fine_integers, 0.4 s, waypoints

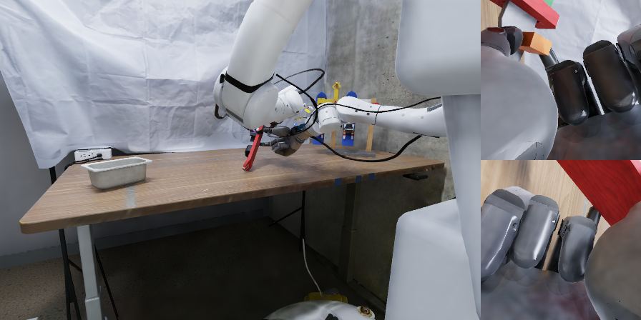R 582 37 107, 36 92 -11, -51 30 81, 49, tips -75 -136 221, -75 -198 222, -31 -144 124, -10 -148 122, 4 -150 111. L 611 -33 180, 82 25 -52, 56 -52 64, 17, tips -48 147 223, -47 175 225, -23 143 133, -3 147 129, 11 154 117. Camera -321 512 228, 90 -39 -20, -40 -92 0
58188,3650,10691,-2422,19489,15374,4936,-7472,-13643,22075,-7453,-19833,22176,-3133,-14370,12400,-988,-14790,12167,430,-14975,11063,61097,-3309,17969,21283,13618,13683,1732,-4810,14729,22328,-4720,17513,22452,-2264,14298,13293,-345,14685,12903,1066,15414,11715

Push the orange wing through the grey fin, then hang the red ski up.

58200,3613,10794,-2281,19226,15323,390,-7495,-13603,22079,-7430,-19776,22175,-3132,-14368,12403,-988,-14790,12166,430,-14976,11063,61437,-3448,17482,21832,13516,12784,0,-4815,14721,22333,-4715,17504,22448,-2267,14303,13283,-346,14685,12902,1065,15415,11715
